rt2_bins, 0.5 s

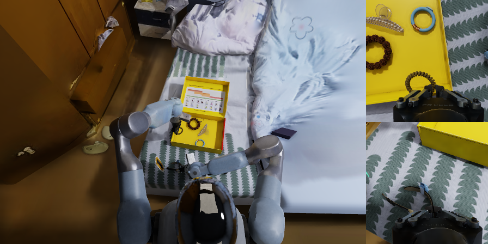R 361 77 31, 34 28 -90, 31 -93 -18, 3. L 560 116 107, -4 0 -100, -94 33 3, 9. Camera -14 37 1267, 50 3 -87, 2 -100 -2

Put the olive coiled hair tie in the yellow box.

0 128 128 128 128 128 128 255 129 124 82 142 123 124 255
